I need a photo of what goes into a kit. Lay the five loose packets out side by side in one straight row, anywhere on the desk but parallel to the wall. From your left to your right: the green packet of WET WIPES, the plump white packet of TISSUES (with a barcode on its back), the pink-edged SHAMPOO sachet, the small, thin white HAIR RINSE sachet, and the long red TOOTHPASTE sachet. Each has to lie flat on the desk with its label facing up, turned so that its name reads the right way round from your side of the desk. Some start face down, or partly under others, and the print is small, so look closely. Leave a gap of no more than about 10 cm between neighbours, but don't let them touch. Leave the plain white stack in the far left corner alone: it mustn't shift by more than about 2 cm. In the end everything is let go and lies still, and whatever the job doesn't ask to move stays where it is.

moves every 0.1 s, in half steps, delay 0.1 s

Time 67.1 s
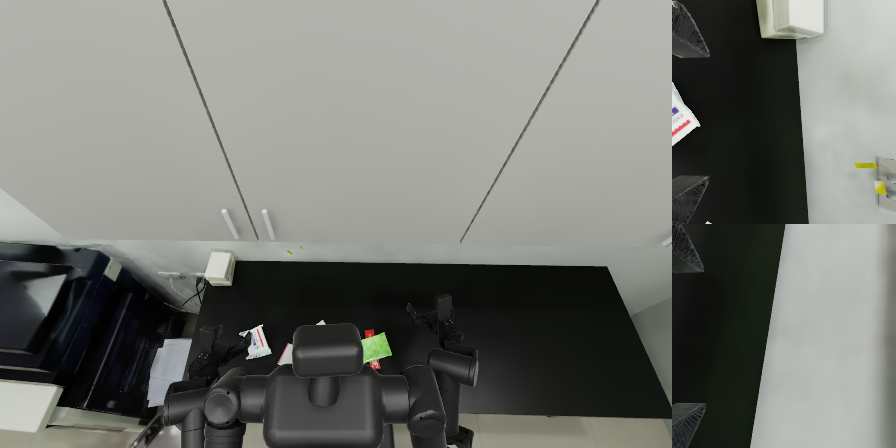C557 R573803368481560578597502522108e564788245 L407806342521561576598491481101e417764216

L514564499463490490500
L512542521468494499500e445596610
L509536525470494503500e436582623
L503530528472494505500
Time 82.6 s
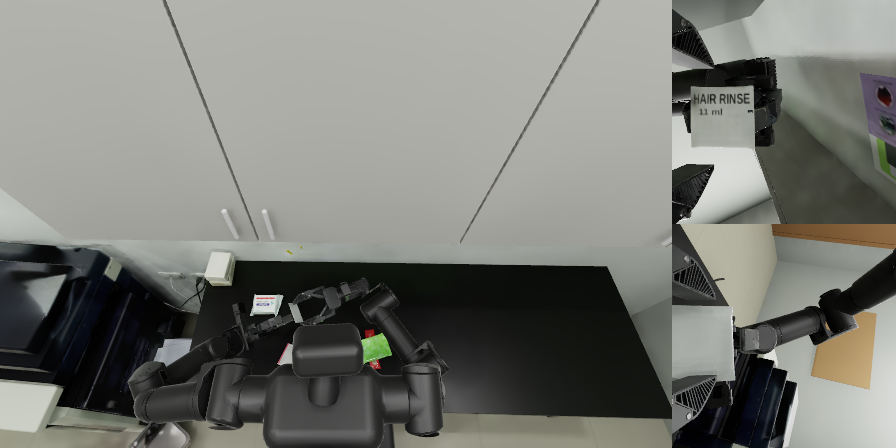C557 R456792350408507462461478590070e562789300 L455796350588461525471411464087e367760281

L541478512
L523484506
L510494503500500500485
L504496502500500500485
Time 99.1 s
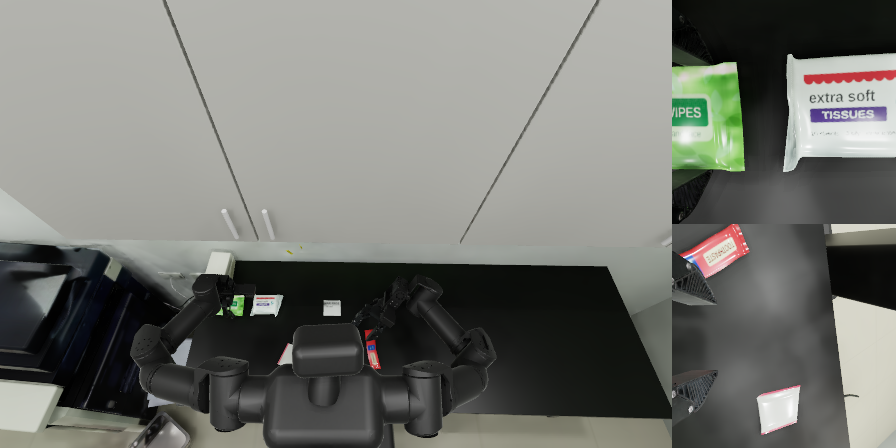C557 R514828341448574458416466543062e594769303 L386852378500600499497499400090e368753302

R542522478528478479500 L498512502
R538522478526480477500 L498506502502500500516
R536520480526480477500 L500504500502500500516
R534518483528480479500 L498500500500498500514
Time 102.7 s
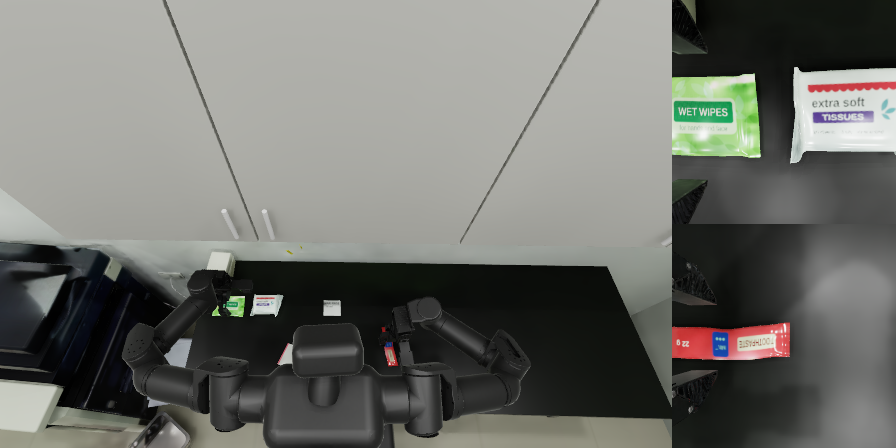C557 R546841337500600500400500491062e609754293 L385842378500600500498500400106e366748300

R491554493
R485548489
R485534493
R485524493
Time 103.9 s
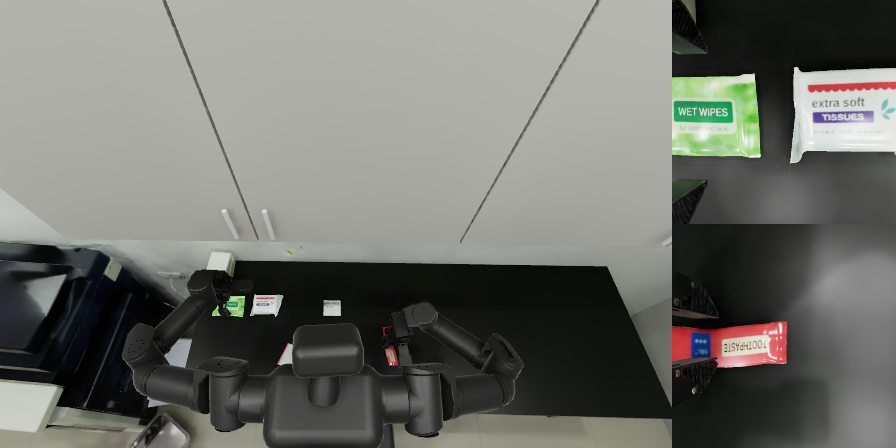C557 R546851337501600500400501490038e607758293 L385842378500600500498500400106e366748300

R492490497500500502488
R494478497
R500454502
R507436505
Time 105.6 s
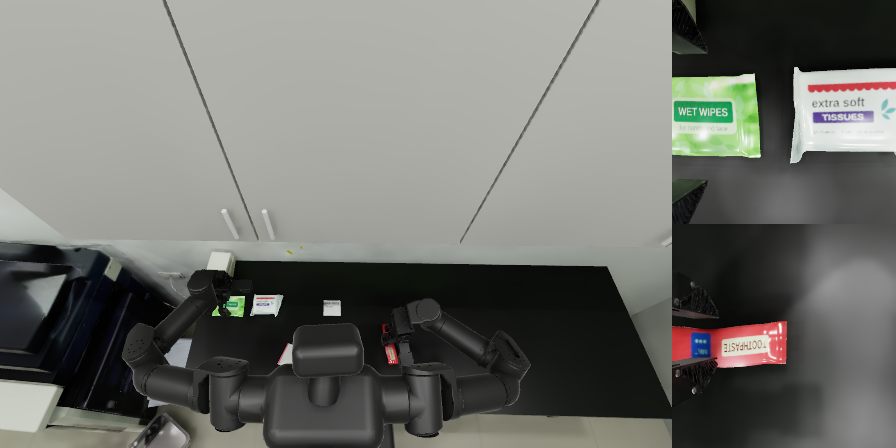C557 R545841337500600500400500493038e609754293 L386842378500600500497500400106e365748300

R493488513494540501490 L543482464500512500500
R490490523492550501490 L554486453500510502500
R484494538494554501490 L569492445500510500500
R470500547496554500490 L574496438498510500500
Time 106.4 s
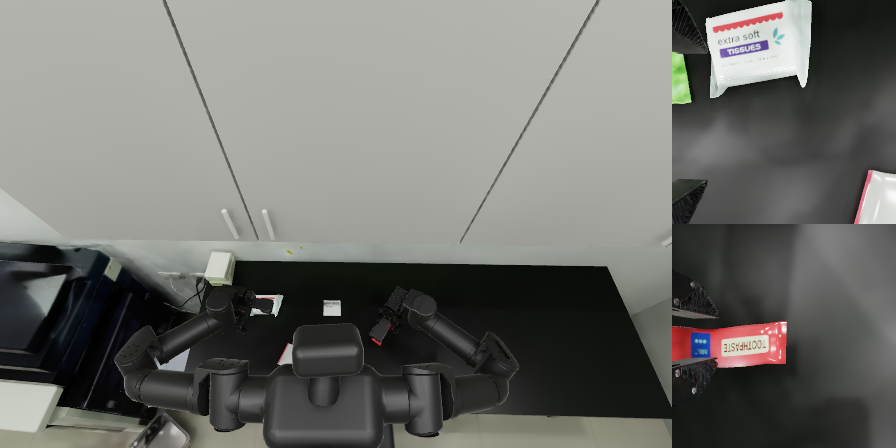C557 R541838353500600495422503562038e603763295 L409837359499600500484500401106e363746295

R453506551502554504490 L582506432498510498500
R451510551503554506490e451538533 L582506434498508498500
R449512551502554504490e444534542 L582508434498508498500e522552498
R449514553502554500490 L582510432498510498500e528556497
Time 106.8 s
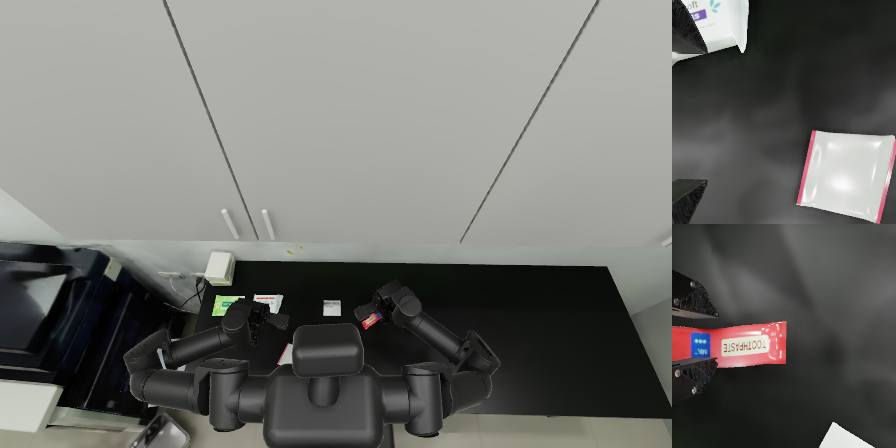C557 R535840365498600498454500589038e594772299 L424837347498600501479501402106e365752295

R446522545500552500490 L582514430496510496500
R452528539500552500490 L582516430496510496500
R464530522500544500490e445514538 L574516438498510498500
R471530509500536500490e461504532 L569518441498512498500
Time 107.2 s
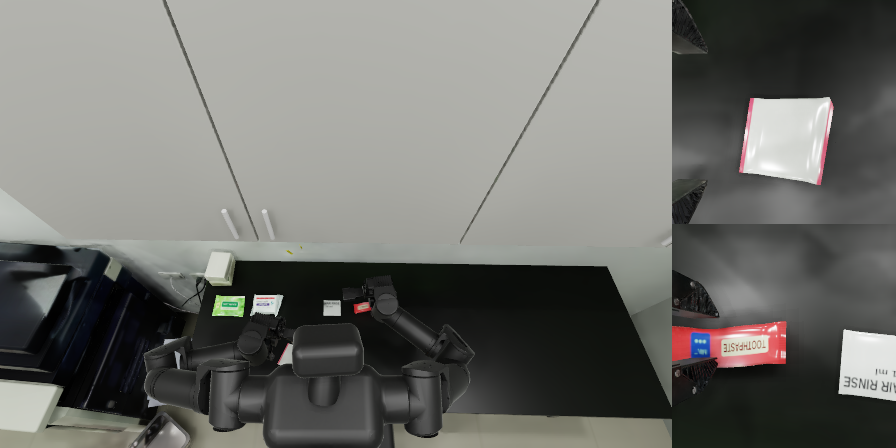C557 R529844374499600500493500600038e580779306 L439839335499600500473500404106e371762296

R484526506500516498490 L552522457500512498500
R482526500 L539526466498512498500
R488522497 L518518480498508500500
R485518493e499496510 L507506493
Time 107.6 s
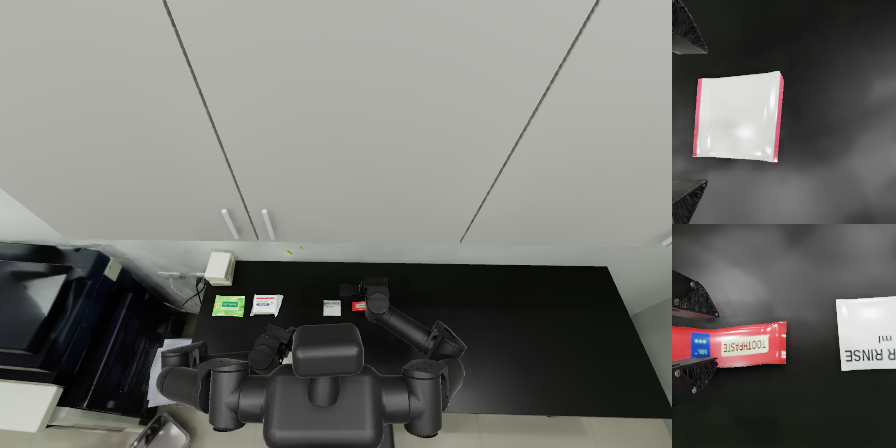C557 R528849375501600500505500600038e577779310 L448843327500600500465500406106e377769297

R485510495500500502524e501490514 Le501494514
R496502500502498498524 Le500494516
R500500502500498498520
R498502500500500500508
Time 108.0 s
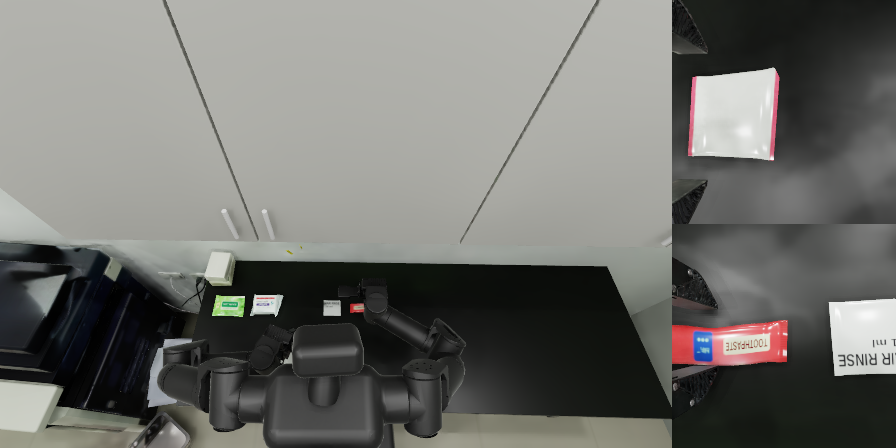C557 R526850375500600500505500600057e577778311 L448844327499600500464499407106e377768298

R498494498
R498488498e512482515
R500466498e518470524
R505446506
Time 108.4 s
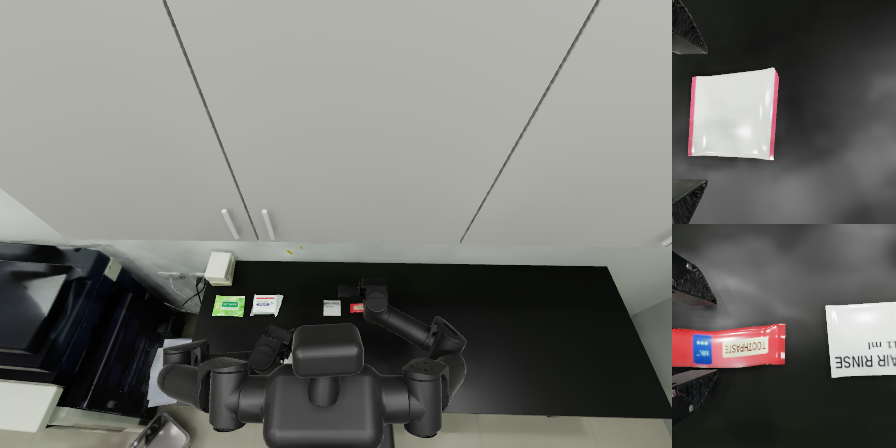C557 R526848374499600499505501600061e578776313 L449844327500600500464499407106e377768298

R498446504 Le499492514
R500454502 Le499492514
R500474502e512474521
R500492502e508480515
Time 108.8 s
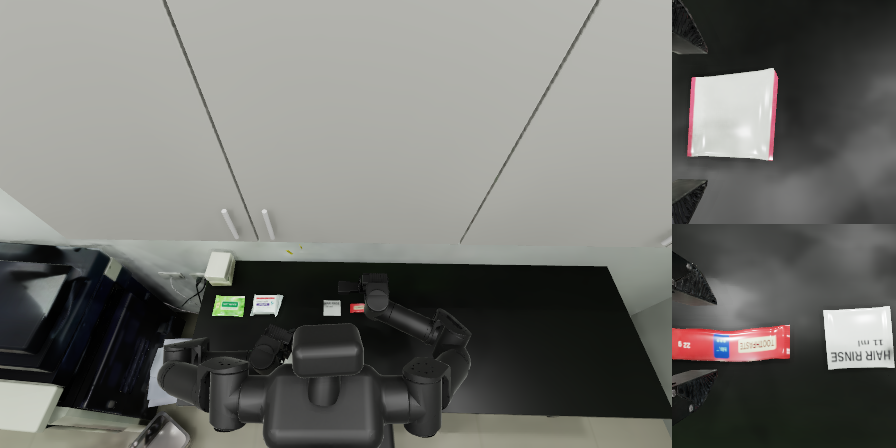C557 R526839374499600500505501600061e581771316 L449844327500600500464500407106e377768300

R502498502
hold
hold
hold
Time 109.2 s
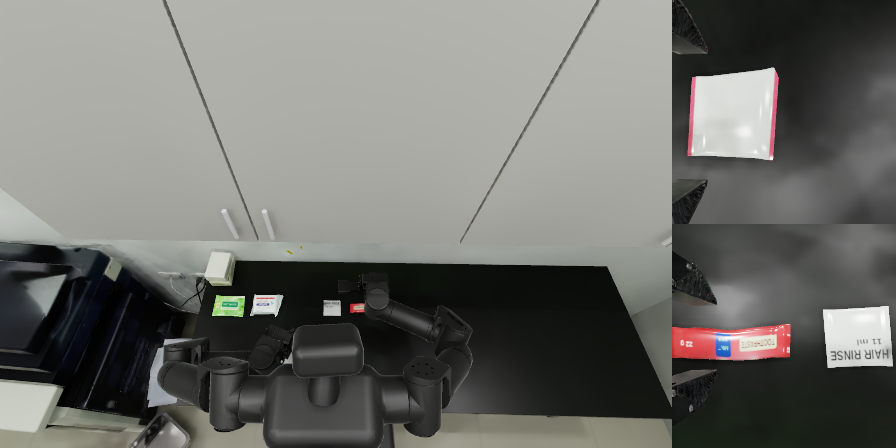C557 R526838375499600500505500600061e582769318 L449844327500600500464499407106e377768300

hold
hold
L496512500
L492524503
L488528501500498500500
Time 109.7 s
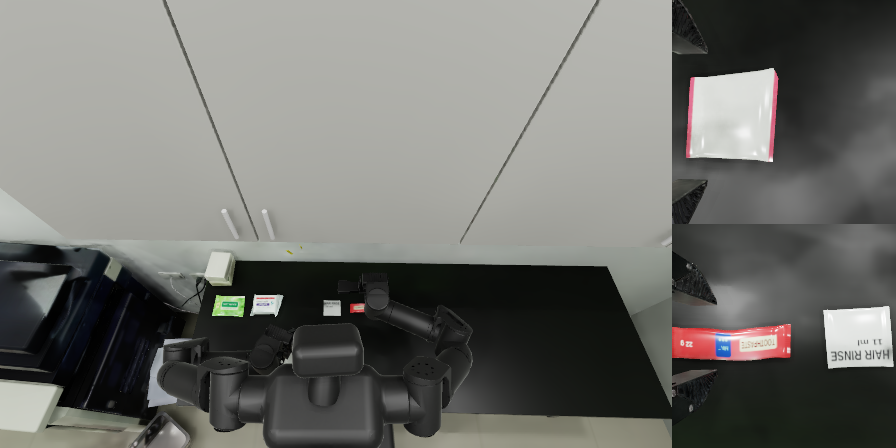C557 R526838375500600500505500600061e582769318 L448845327500600500464500407106e377767300

L488528503
L492522501
L496522500
L498526500
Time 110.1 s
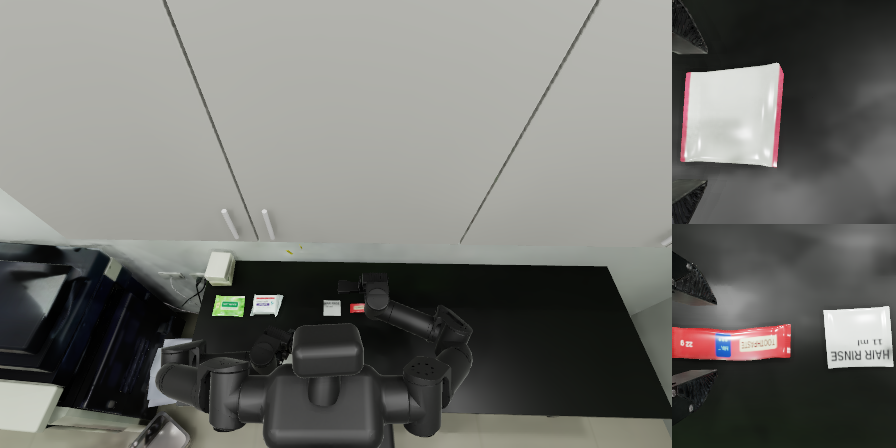C557 R526838375500600500505500600061e582769318 L446851328500600500465500406106e376768298

L500530498
L502528498
L502522498
L502518500
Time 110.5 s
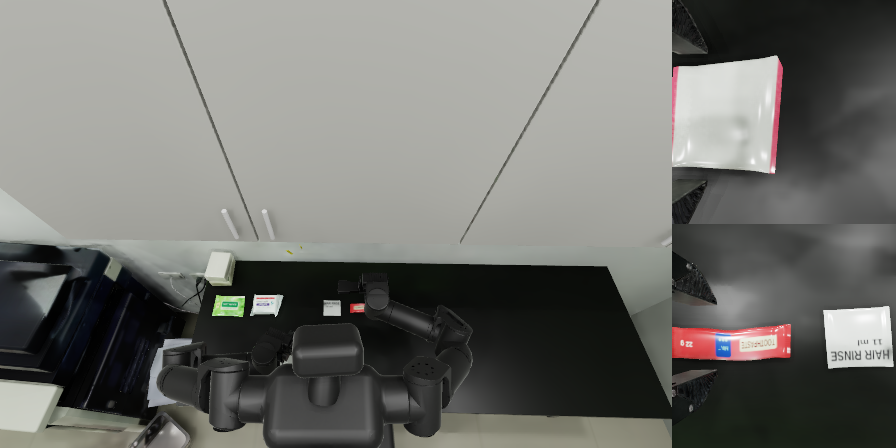C557 R526838375500600500505500600061e582769318 L446856328500600500465500406106e377769297

L502506500500500500493
L502496500500500500493
L504492500500500500486
L502492500500500500488
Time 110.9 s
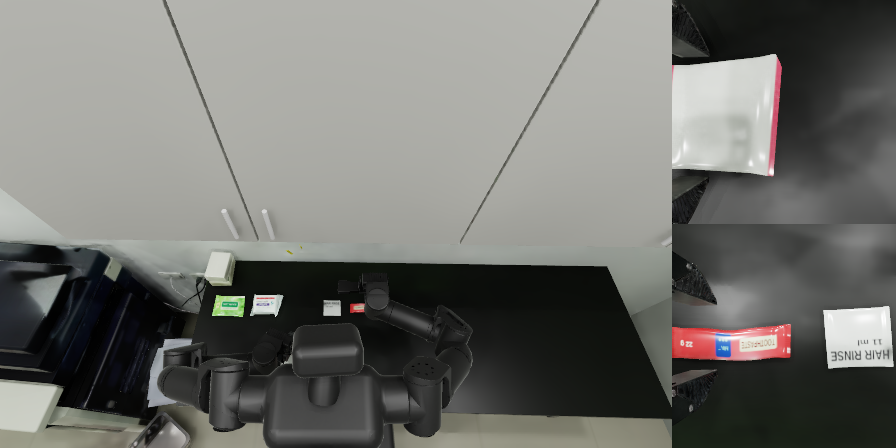C557 R526838375500600500505500600061e582769318 L446856328500600500465500406099e377769297

L502496498500500500480
L500500498500500500483
L498504498500500500486
L498502498500500500489
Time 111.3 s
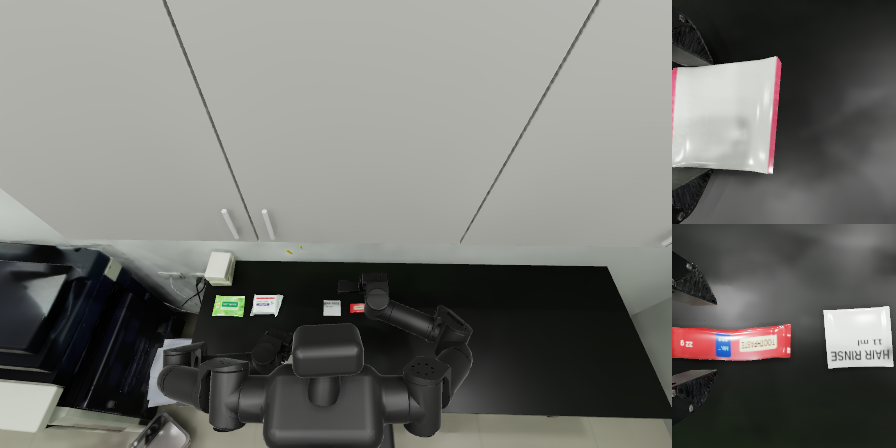C557 R526838375500600500505500600061e582769318 L447855328500600500465500406090e377769297

L498490500500500500489
L498478500500500500489
L500470502
L500470500
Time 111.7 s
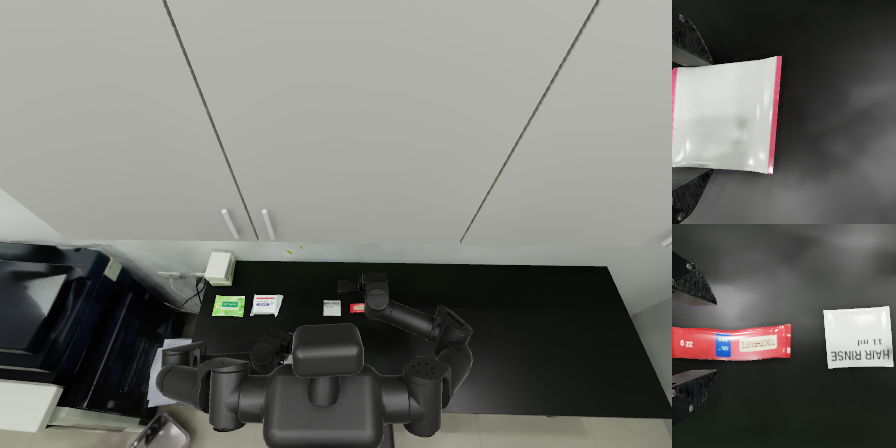C557 R526838375500600500505500600061e582769318 L446852328500600500465500406090e376768297

L500470500
L500470502
L500474502
L502488502
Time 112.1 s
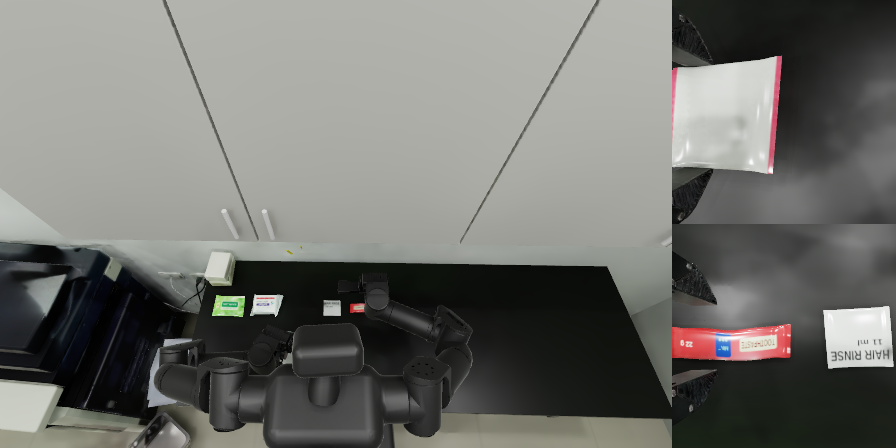C557 R526838375500600500505500600061e582769318 L446846327500600500465500406090e375766298

hold
hold
hold
hold
R498496500499502510540 L506490501493490495490
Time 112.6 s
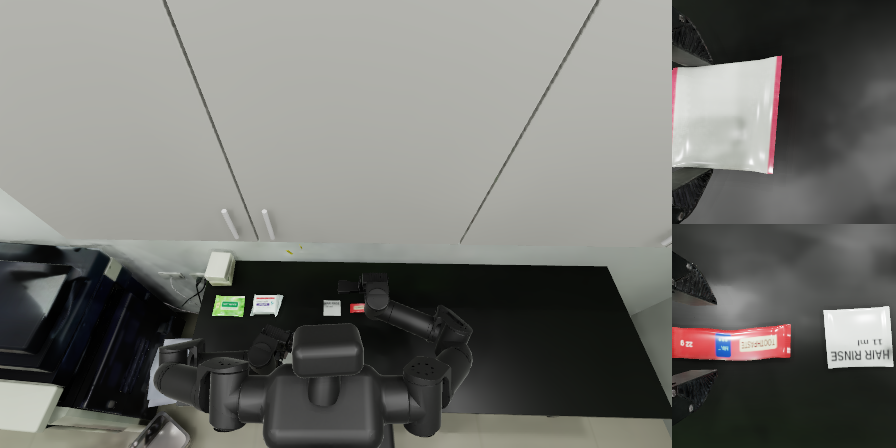C557 R526838375500600500505500600061e582770317 L446845328500600500465500406090e375766298

R496492498496504522540 L512480503489480487490
R493486495496510537537 L536470515487472473490
R487484491495514547519e536514440 L550468519483468468490
R483484486491516549508e530520433 L559466528484468461490
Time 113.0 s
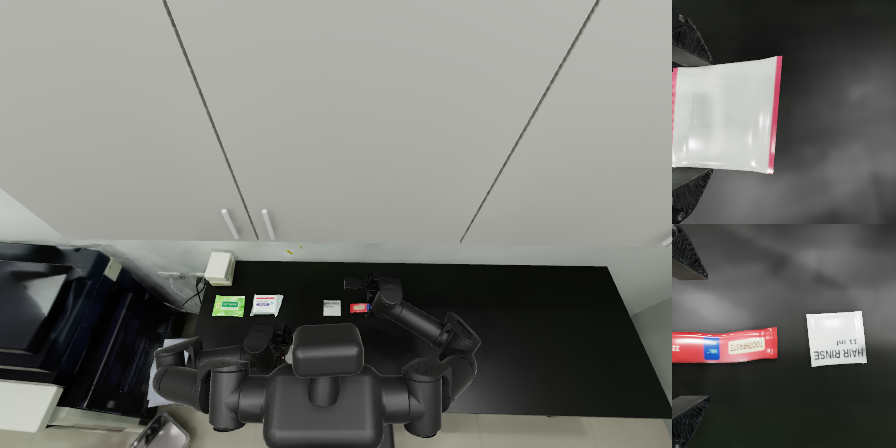C557 R523836373475597497509505599106e587772309 L453840328517598489482492402090e375767295

R478484482491516549500 L565470532486470455490
R468486477491516553500 L547472528484472455490
R459488474491516553500 L531474525484474455490
R449482471491516553500 L519476526486476455490
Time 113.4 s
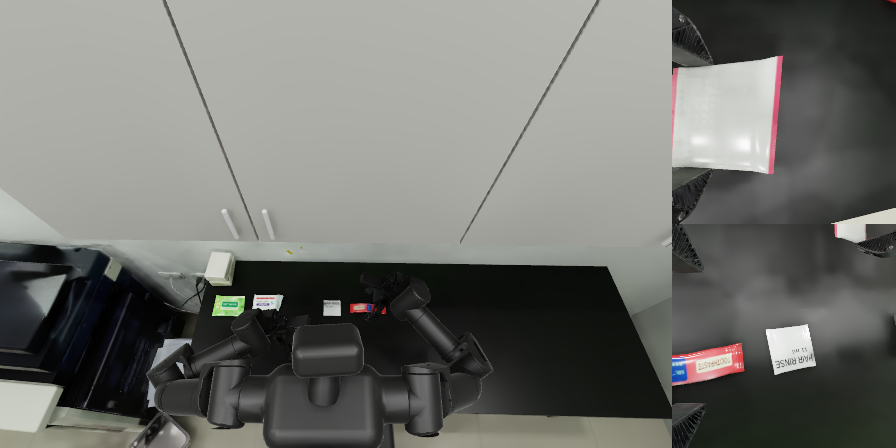C557 R517832370441581496515515598108e589778295 L465834333551584484496484401090e376771286

R442476465489514553500 L516476523483476453490
R440472464489514553500 L512476521483478451490
R438470464489516553500 L510478521483478451490
R436468462487516556500 L508480521481478452490
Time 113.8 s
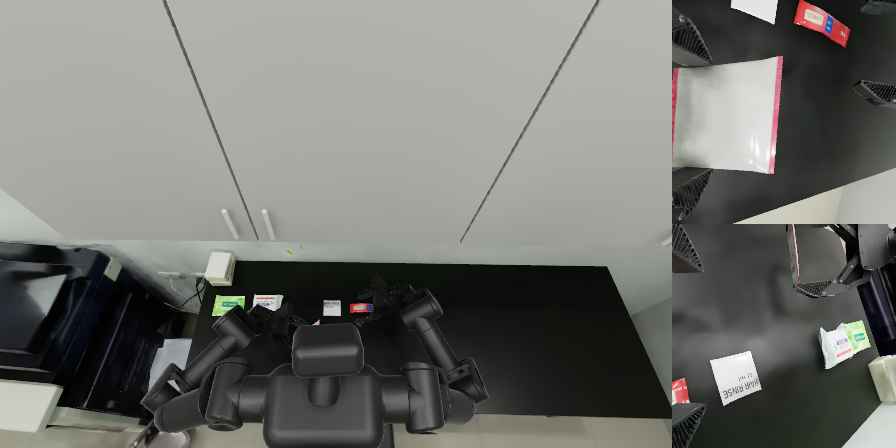C557 R506826364418557498515526595108e584784283 L469828337577562484502474404090e377774275

R436466462487516556500 L510478521481480452490
R436466464487518554500 L510476521483480453490
R436464462487518554500 L510476521483478451490
R438466464487516554500 L510474521483478451490
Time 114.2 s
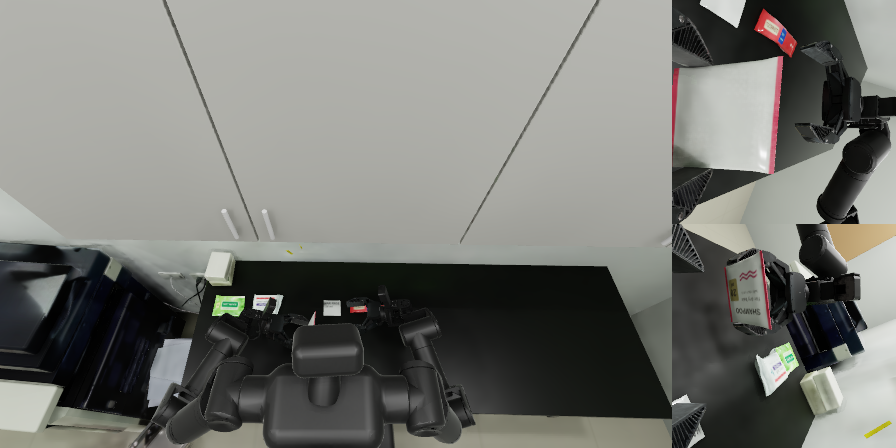C557 R493818356402522504512539591108e573790269 L472822341595529490503461408090e385780268

R440468466487516554500 L512474521483478451490
R447470473487518552500e447506453 L512470521485478453490
R452476479487518550500e456502464 L512470521485476453490
R462490486488512539500 L510474517488480461490
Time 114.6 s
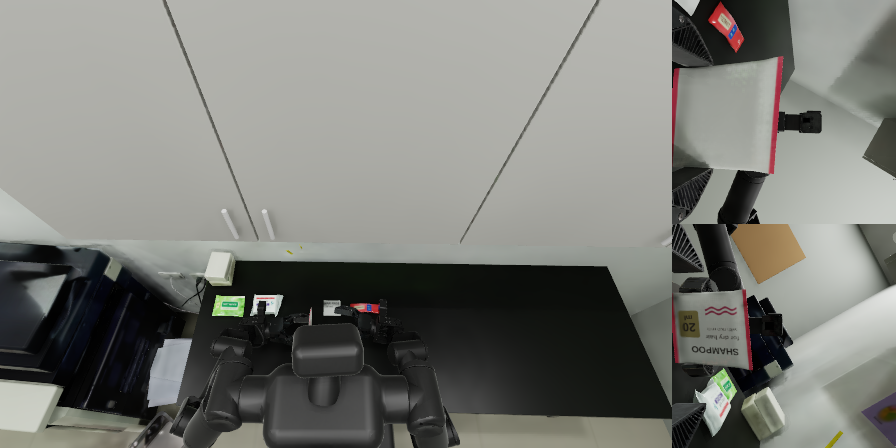C557 R482810351402485515506549587108e561793259 L475816345600494504501450414090e396787264

R467492493489510535500 L507482511491484469490
R482494500496506520500 L501490508496492484490
R490500499497502506500e502500502
Re512498503
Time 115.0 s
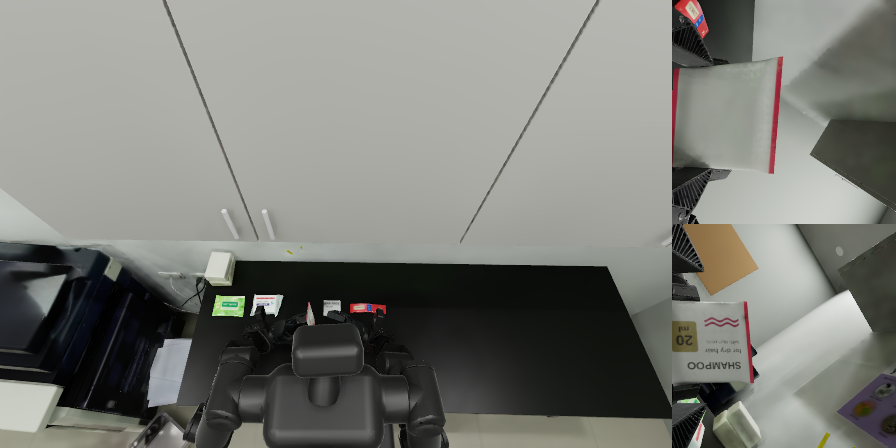C557 R478809350408468522502554584108e554794256 L476812347596477514498445416090e404790261

R500502496
hold
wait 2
R478492504500502500500
R455484510500504500500
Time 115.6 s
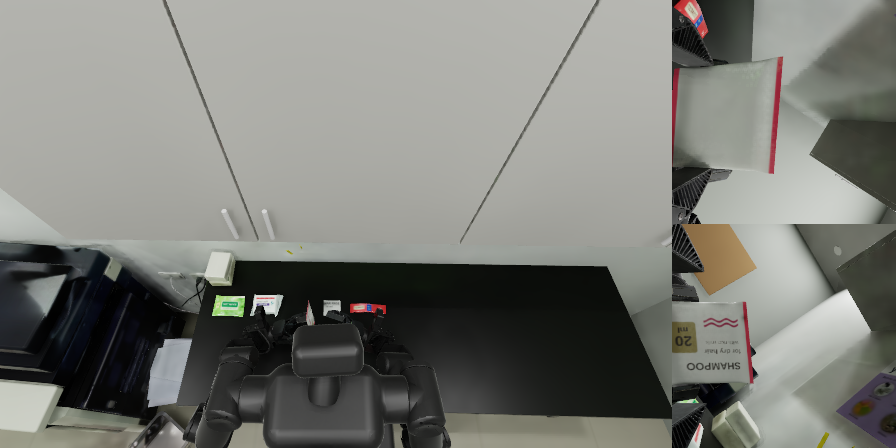C557 R477809350408469522502554584108e555794257 L476812347596476514499446416090e404790261

R439476512
R435472514500502502500e504504522
R453476513e522502524
R472490499
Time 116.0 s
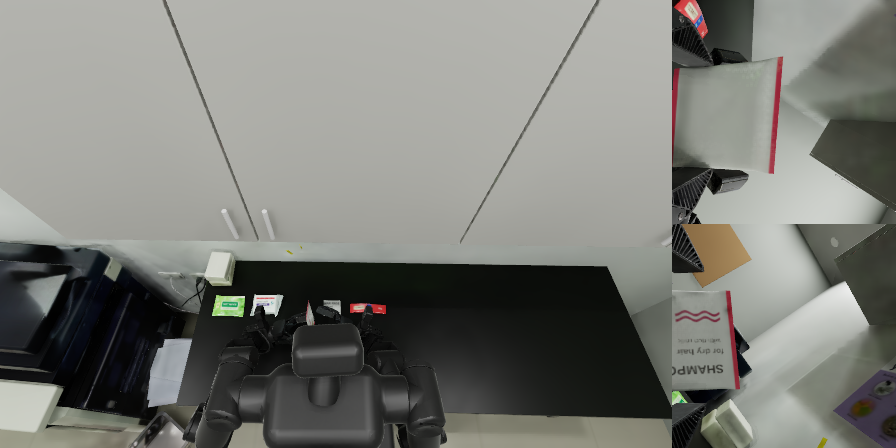C557 R467805353408469525504554584108e553794258 L476812347596476514499446416090e404790261

R488498499500498500491
R496500500500500500491e528498515
R498500500500500500475e536498519
R498506496500498498479
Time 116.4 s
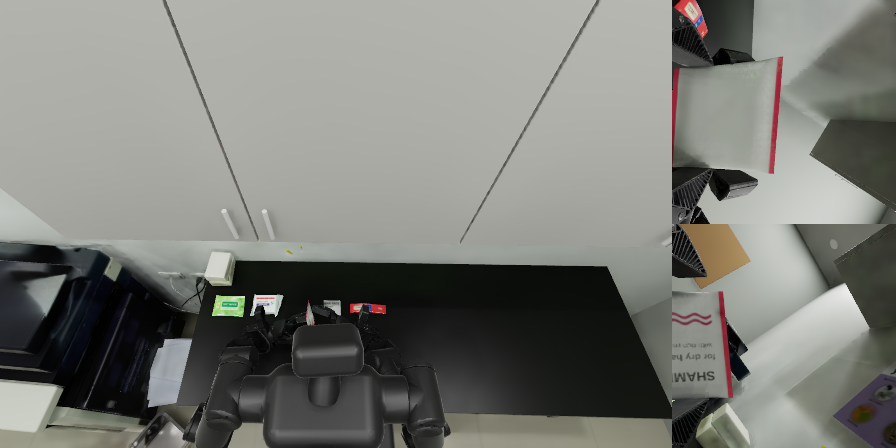C557 R464803353409468525504554584100e556794261 L476812347596476514499446416090e404790261

R498504498500498498486
R496502498500498500488
R498500498500500500488
R498500498500500500488
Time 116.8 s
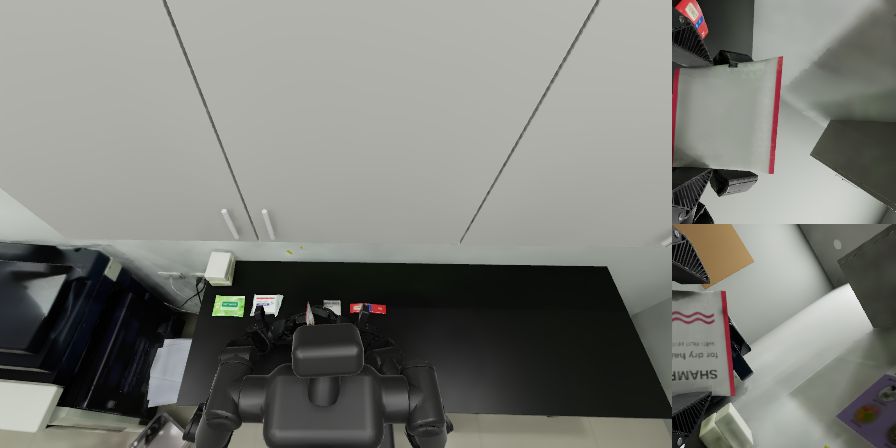C557 R464804353408469524504554584095e559794262 L476812347596477514499446416090e404790261

hold
hold
hold
L502500498500500500519
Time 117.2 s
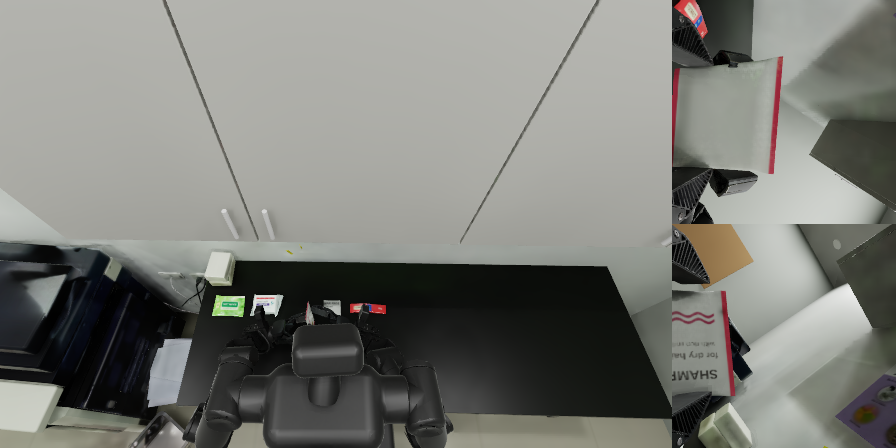C557 R464804353408469524504554584095e559794262 L476812347596476514499446416090e404790261

L502500498500500500519
L498502498500500500516
R504502504e525496514 L496502498500500500507
R512504503e534494515 L484506498
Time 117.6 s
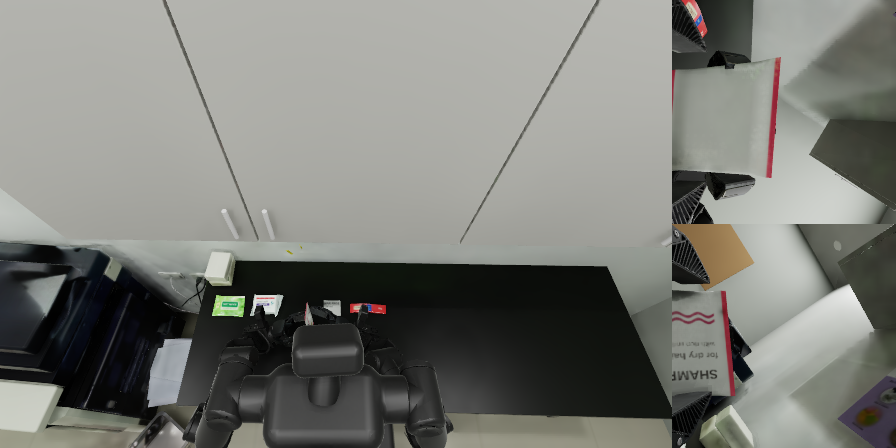C557 R464803353408468525504554584095e560794263 L476812347596476514499446416109e403790260

R516506496 L471508495
R518510498504496483490 L452512487495488515500
R518516500511492467490 L438514480491478527500
R514524515516488458490 L435510456487474533500
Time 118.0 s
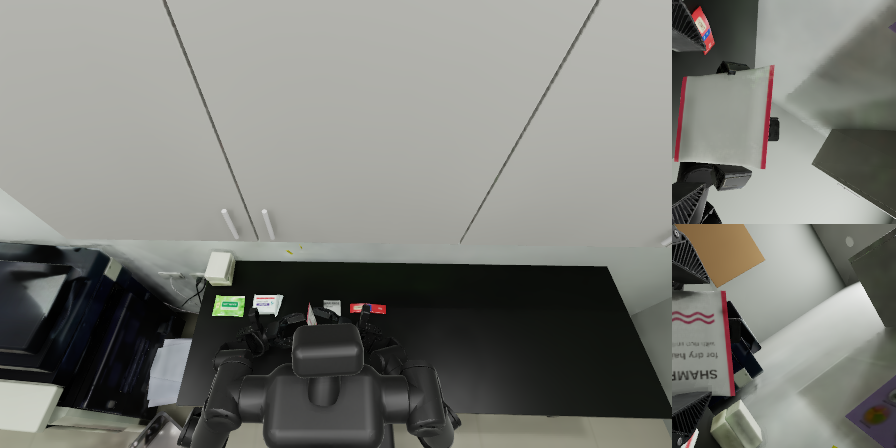C557 R467807352404480520507551586095e567792267 L467814346596486522511444418109e400784253

R505530526518488454490 L442504443486472538500
R489538535518486454490 L449498433485472536500
R480542538518484454490 L453494430487474535500
R470548545518486454490 L462498441489478529500
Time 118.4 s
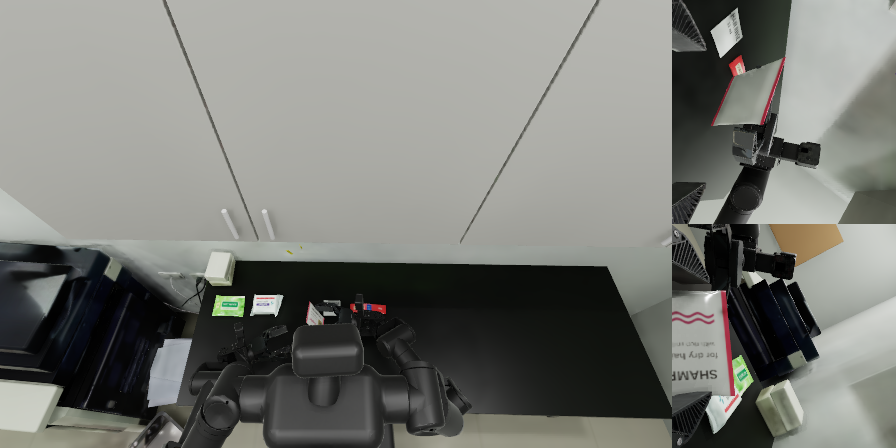C557 R466816356401509510513539591095e574790277 L458814337591511540539443427109e394771234

R463552550520486454490 L467498453490482523500
R457556550518486454490 L481500474495490513500
R447550551516484456490 L495500488
R446550545518484456490
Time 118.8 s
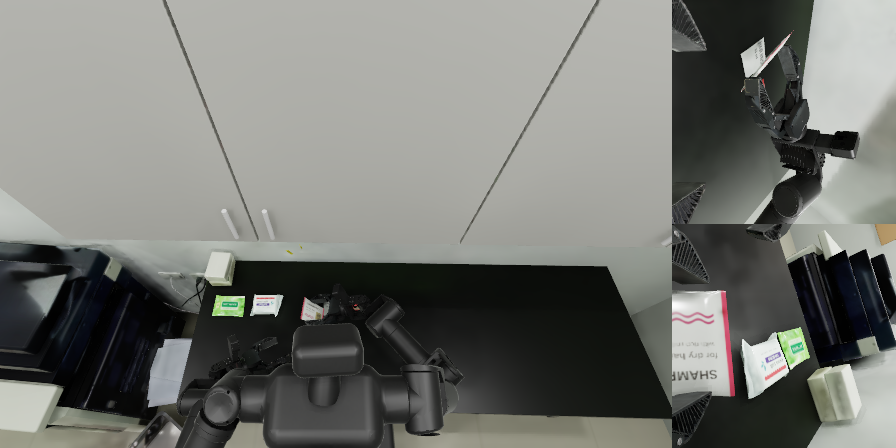C557 R460833367412547503515521597095e569787297 L453814329584525548553446435109e396759222

R448552543518484456490
R453550531516484458490
R460546524516482458490
R469536513513484465490
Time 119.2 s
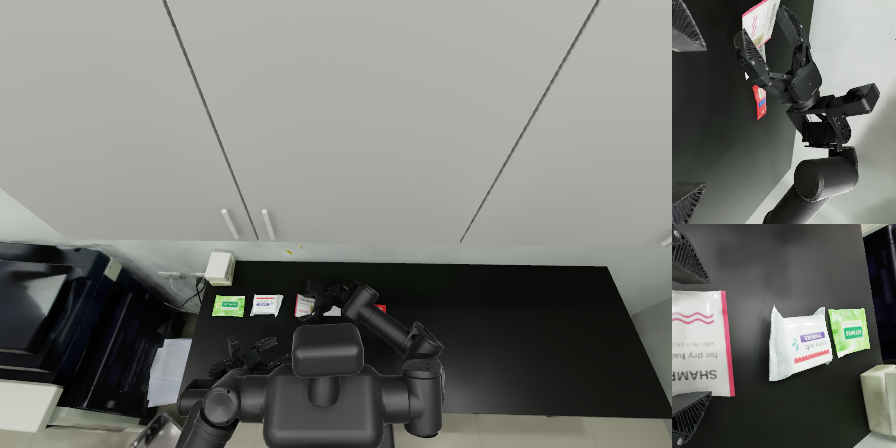C557 R454844375430571502511508599095e559784312 L453814329584525549553446435109e396759222

R476528504511488471490
R484524500507492485490
R483522496
R492518497
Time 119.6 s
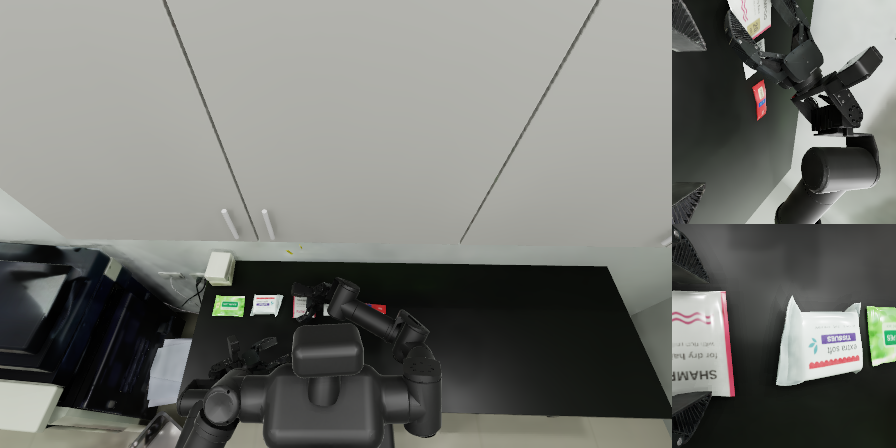C557 R452851376443582503505500600095e551780320 L453814329584525549554446435109e396759222

R489512493
R487506491500498502514e501492508
R487502493500498502514e501490512
R494498501502498500512
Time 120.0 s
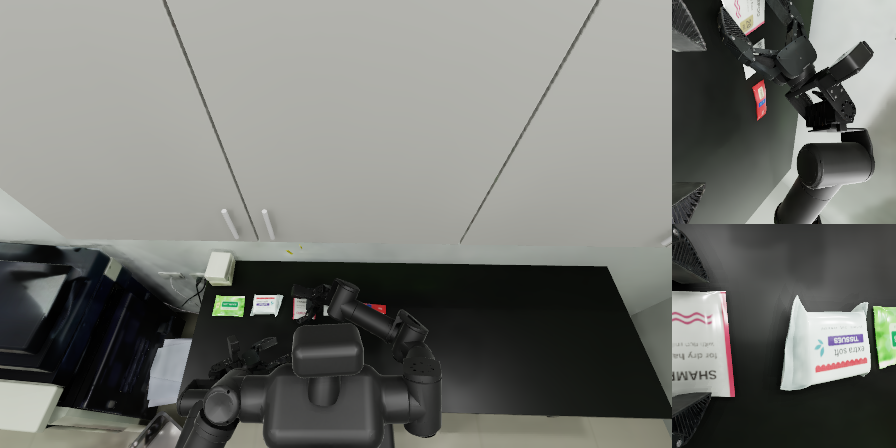C557 R451853376442582502504500600102e551780320 L453814329584525549554446435109e396759222

R502502502502500500506
hold
hold
hold
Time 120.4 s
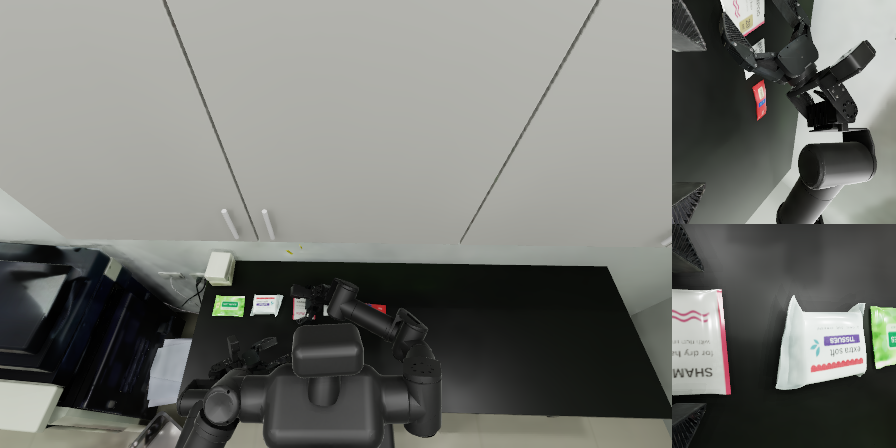C557 R451853376442582503504500600108e551779321 L453814329584525549554446435109e396759222

hold
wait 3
R500492500
R500484500
R500464502
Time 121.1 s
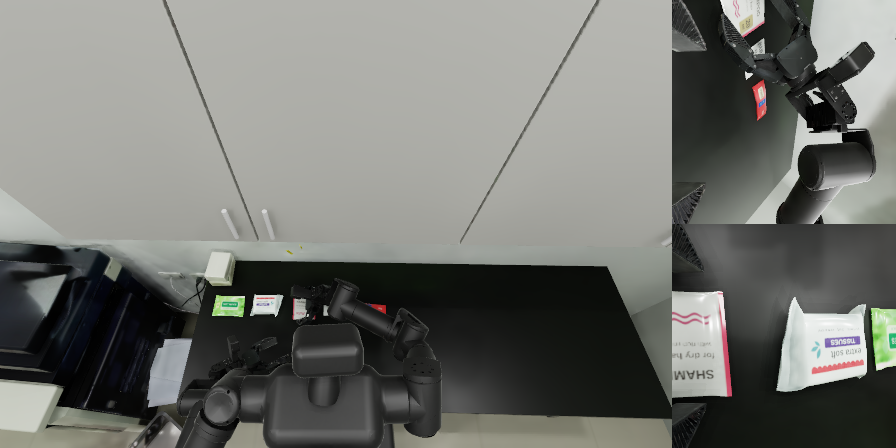C557 R451852375443582503504500600108e552779321 L453814329584525549554446435109e396759222

R500448504
R532446503504506502500
R568454497508510503500
R605472486508512503500
